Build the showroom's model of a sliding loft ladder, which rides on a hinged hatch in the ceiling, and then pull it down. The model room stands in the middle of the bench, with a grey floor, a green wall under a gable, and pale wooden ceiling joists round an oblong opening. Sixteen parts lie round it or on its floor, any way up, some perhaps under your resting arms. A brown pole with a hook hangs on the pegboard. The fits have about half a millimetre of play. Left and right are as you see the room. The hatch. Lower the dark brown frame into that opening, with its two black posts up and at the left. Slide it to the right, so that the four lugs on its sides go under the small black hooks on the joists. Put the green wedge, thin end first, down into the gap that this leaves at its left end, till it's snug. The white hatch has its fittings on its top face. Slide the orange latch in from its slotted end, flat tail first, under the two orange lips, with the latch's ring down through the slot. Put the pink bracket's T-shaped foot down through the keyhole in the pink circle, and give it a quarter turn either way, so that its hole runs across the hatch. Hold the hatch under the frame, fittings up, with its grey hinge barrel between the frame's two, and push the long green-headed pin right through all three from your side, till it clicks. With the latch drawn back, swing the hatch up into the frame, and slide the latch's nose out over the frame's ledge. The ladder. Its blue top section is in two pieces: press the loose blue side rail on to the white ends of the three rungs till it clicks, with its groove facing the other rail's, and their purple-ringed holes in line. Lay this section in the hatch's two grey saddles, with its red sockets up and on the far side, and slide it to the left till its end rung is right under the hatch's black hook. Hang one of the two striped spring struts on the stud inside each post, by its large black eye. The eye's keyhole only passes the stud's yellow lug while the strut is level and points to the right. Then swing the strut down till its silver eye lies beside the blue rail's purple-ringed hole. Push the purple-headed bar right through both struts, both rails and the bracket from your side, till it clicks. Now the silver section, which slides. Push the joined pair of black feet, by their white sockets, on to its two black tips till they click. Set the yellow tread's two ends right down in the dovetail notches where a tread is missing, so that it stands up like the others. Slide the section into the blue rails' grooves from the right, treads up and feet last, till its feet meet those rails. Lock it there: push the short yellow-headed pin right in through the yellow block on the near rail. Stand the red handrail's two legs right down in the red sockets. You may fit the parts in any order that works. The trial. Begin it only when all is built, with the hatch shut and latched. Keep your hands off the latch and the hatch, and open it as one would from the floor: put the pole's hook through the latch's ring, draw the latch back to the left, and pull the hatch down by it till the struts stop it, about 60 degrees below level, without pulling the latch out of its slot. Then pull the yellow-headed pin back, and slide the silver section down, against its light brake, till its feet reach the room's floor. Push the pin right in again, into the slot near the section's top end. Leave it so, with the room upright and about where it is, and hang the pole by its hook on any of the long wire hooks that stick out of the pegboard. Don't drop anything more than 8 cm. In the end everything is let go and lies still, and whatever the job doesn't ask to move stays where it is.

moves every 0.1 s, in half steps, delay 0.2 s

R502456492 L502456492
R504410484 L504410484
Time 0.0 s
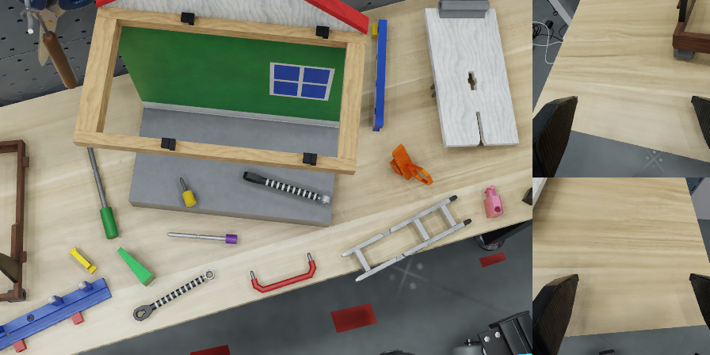C575 R594692306494562578596482521082e582638233 L409690250446557561583529547082e466639197

R471404491503492503495 L524412504503510497500
R440424499506482508495 L538438528506518493500
R424446497506478508500 L552466538507526489500
R450468495503484505500 L536480521504518493500
R448474487500484506494 L541484519502518492493
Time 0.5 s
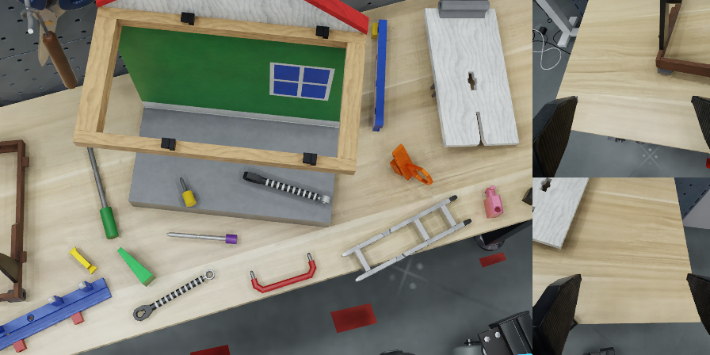C575 R587677303487561578594483529078e586634224 L415677251453559566588526540082e467635189

R439476478498482508494 L548482521502522490493
R424472473498478510500 L560480524503526488500
R445482480498484508500 L541484517502518492500
R447484474498486510500 L544484513502518492495
R440482466496484509500 L552484513501522490495
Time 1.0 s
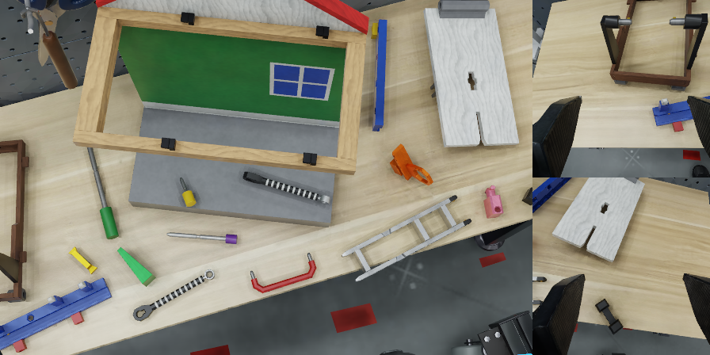C575 R575672299474561575590487542072e587632220 L425674255468560573595519526076e466633186

R428478457493480511500 L566480515501526488500
R450486471494486509500 L547484512502518490500
R451486467493486511500 L548484508502518490500
R446486460491486510500 L554484506501522490500
R440484452491484512500 L563482506499524489500
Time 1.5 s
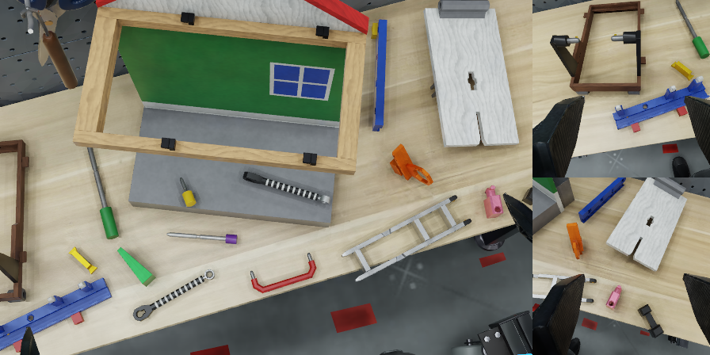C575 R564668293462561570585493552072e587631217 L435671258483561577599512512071e466630184

R450488462491488510500 L550484507500518492500
R472494479494494507500 L545488503500516492500
R486498488 L539490500500514492500
R496502493 L537490499500514492500
R498502493 L531490500500512494500
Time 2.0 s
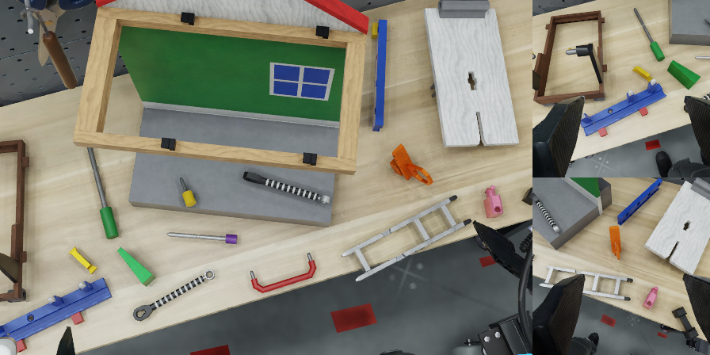C575 R555666287454562564581499559072e587630215 L446669258498562578600505498071e466628182

R497502495 L525492498499510496500
R497502495 L521494497499508496500
R497500497 L521494497499506496500
L521494499499506496500
L521494499499506496500
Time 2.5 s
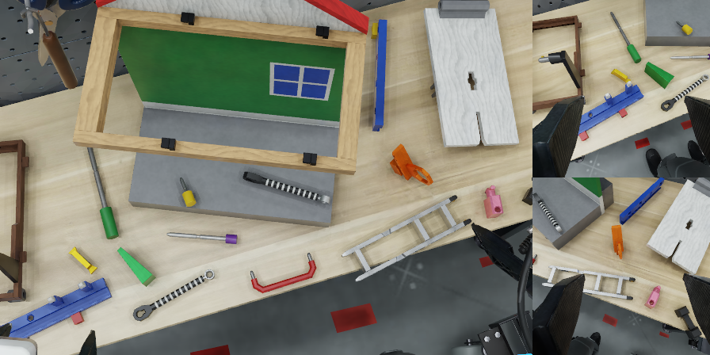C575 R555666287453562563581500559072e587630215 L451667258505562578600502491071e465627181

L515496498499506496500
L509498498
L504498499
hold
hold
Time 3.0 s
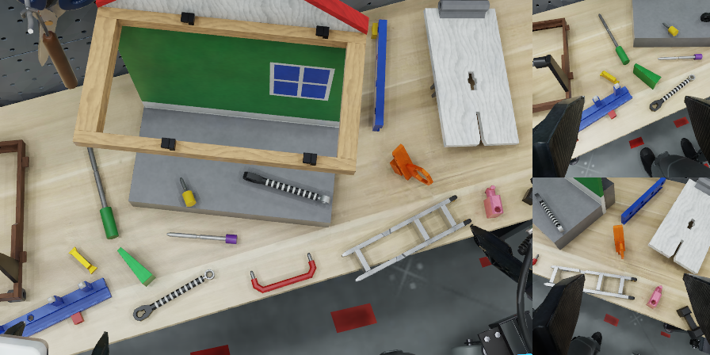C575 R555666286453562563581501559072e587630215 L454666258510562578599500488071e465627181

L477512509502492500482
L451526521506484501482
L446532519504484501490
L445540515502484500470
L447540515501484502471
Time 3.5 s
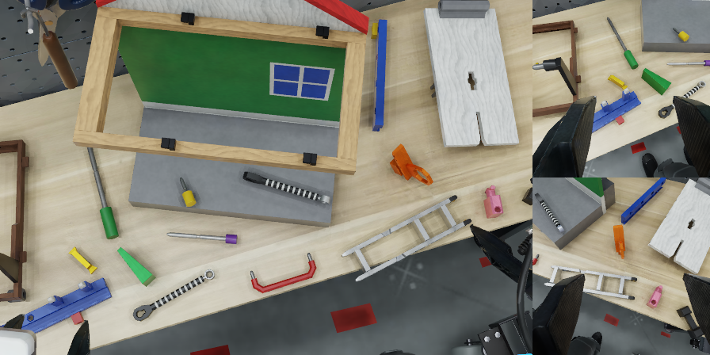C575 R555666286453562563581501559072e587630215 L450668261507560580600500492054e465629183

L450540516501484502484
L469528507500488500500
L476526506500490500500
L477522509500492500500
L477522511500492500500
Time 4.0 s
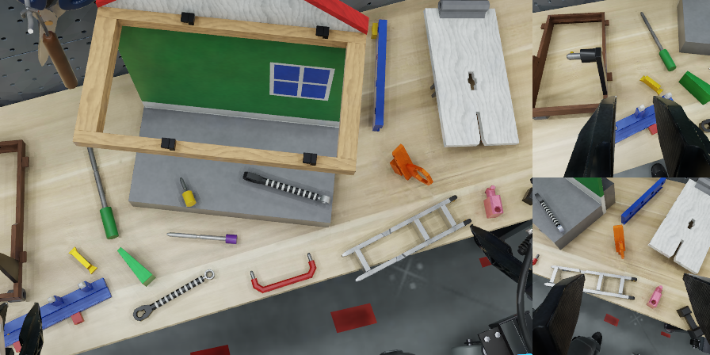C575 R555666286453562563581501559072e587630215 L440675265498559581600500502025e464634190

L480522505500494500500
L484518504
L486516505500496502500
L488514507
L488512507500496500500
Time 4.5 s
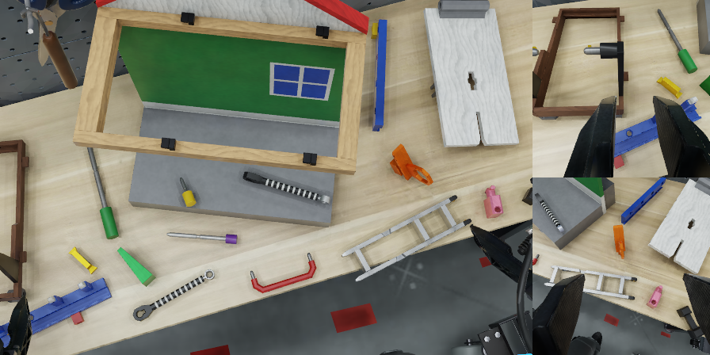C575 R555666286453562563581501559072e587630215 L436679267494558581600500507025e463636193

L490512506500496500500
L493508502
L498506501
hold
hold
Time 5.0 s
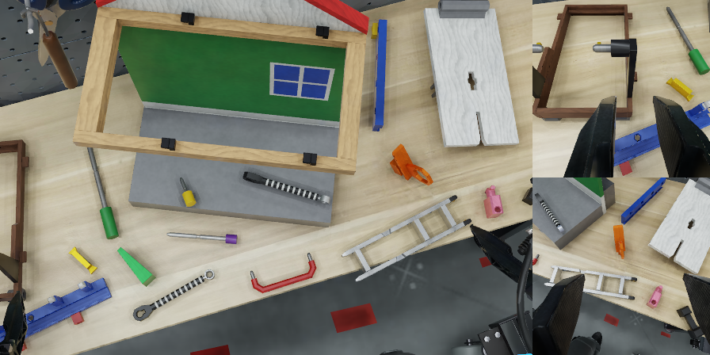C575 R555666286453562563581501559072e587630215 L434681268493559581600500509025e463637196

hold
L498510516
L496518530
L498516522
L500520516
L499520518
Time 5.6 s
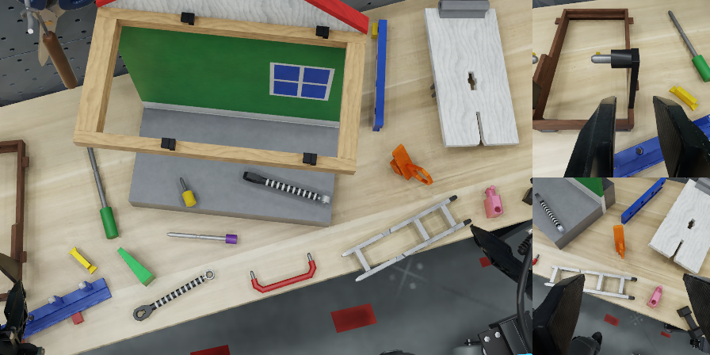C575 R555666286453562563581501559072e587630215 L434682271493558581600500508025e462638199

L497520522
L497514512
L500512508
L501510511
L500510515
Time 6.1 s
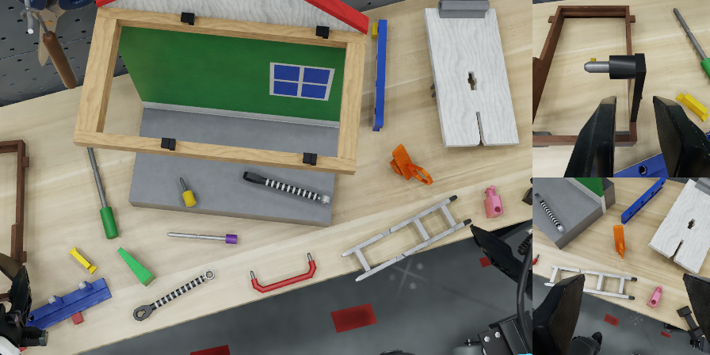C575 R555666286453562563581501559072e587630215 L433686275493559581600500509025e462639204

L498512514
L498512514
L501510513
L502506507
L503502505
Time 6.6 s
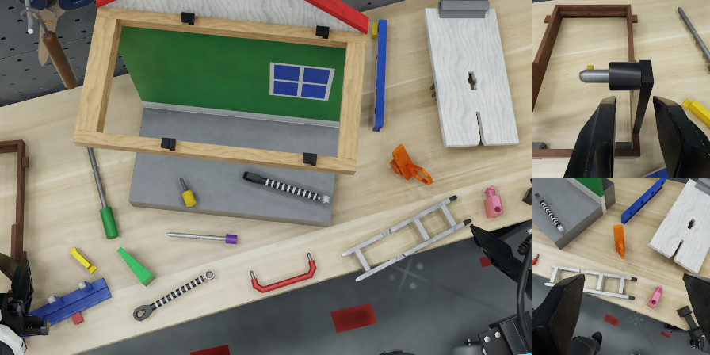C575 R555666286453562563581501559072e587630215 L433688278492558581600501509025e462640207

L503500503
L503500503
L503500503
L503500505
hold
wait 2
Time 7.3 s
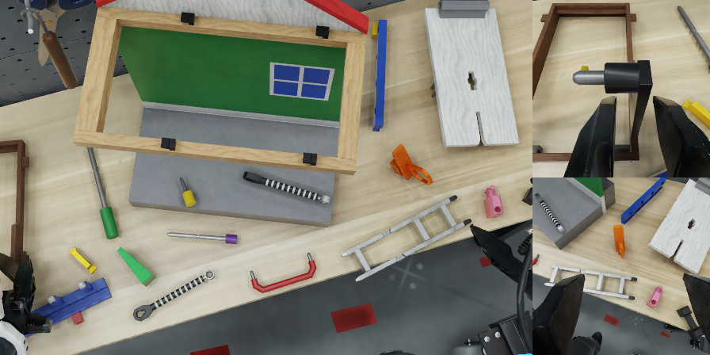C575 R555666286453562563581501559072e587630215 L433688278493559581600501509025e462640208

hold
L500500500500498500475
L500498500500498500475
L500498500500498500489
hold
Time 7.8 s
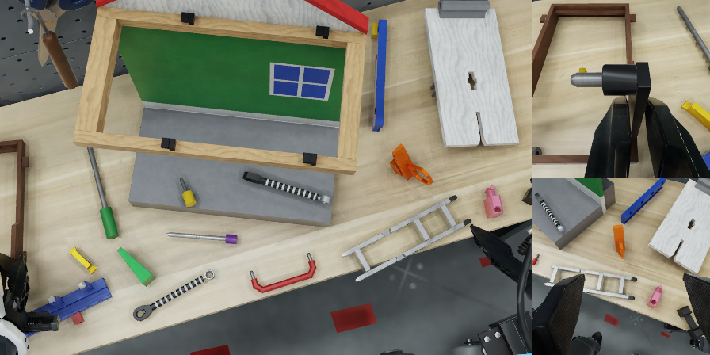C575 R555666286453562563581501559072e587630215 L433689278492559581600501509005e462640208

hold
hold
hold
hold
hold
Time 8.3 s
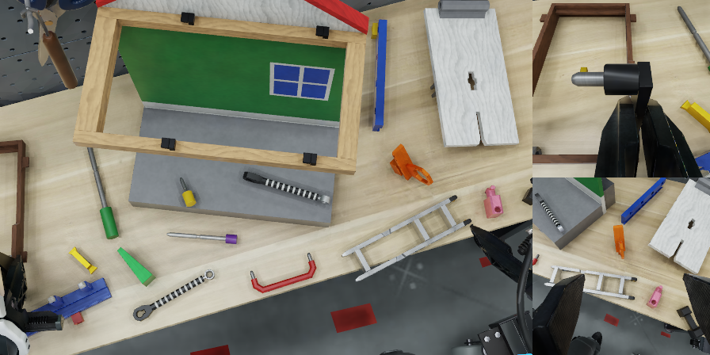C575 R555666286453562563581501559072e587629214 L433689278492559580600501509005e462640207

hold
R504494470508490494500 L499488498
R505490441517482490500 L499476496
R502484436522480487500 L501472496
R479472443523472491500 L498464500
R468466440520466495500 L496460499
R468470448516468496500 L496466499
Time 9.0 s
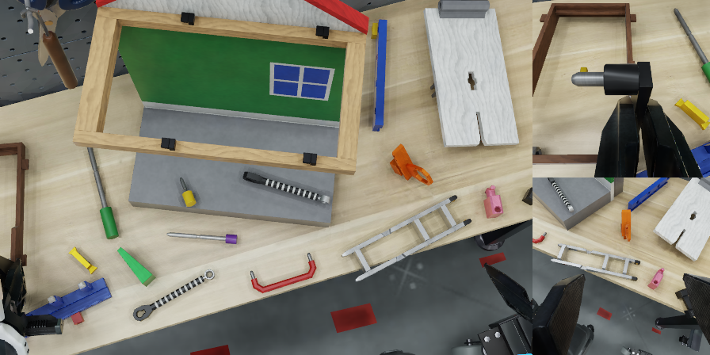C575 R556665276452560564575491566072e587621204 L434685277492559580600500509005e462639205

R461470451513464499489 L519462505495514495496
R453470449508458500489 L543458511486526490496
R448472454503452503484 L563456504478534488496
R446474468500452506488 L580466494475536485496
R453478490494454507481 L584472480476538488496
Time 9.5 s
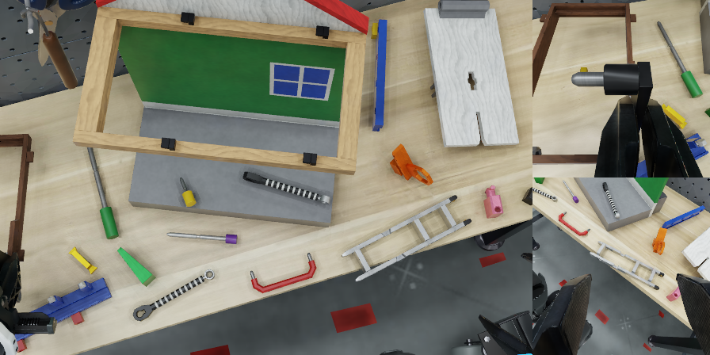C575 R550659265438557554556484581060e588614200 L437678277500563577600499501005e459637203

R459478508490456506486 L582478469478538488496
R475486510491472504493 L558486476487526493496
R480486513489476501483 L558490476496524493496
R478482521488472499484 L563492473502528492496
R481484524490476498492e525498581 L555490477503526495496
